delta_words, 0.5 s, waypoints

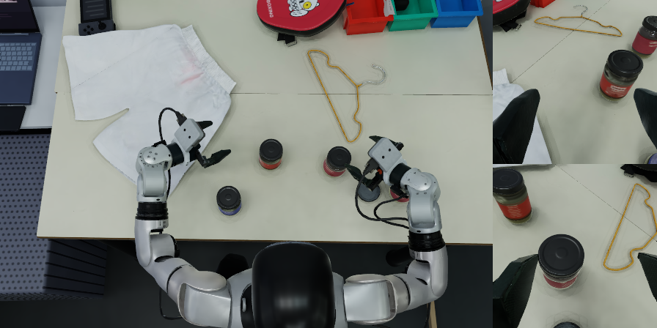R 248 972 345, -57 52 64, 69 -12 71, 82. L -80 968 381, 79 38 49, 54 -4 -84, 76. Camera 1109, -1 95 31, 100 1 0

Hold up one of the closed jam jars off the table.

L right 97 down 44 near 15 tipnear 1 cw 15 tipleft 3 close 1
